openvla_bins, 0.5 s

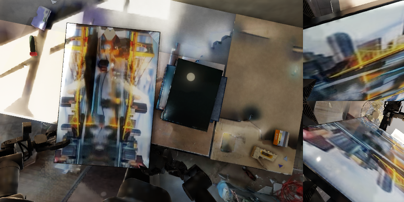R -60 344 777, -88 -6 47, 42 -57 71, 103. L -497 211 777, 68 -8 73, 70 36 -61, 103. Camera 785, 3 -1 -100

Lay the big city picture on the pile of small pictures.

128 128 129 133 128 127 255 128 128 128 131 127 130 255
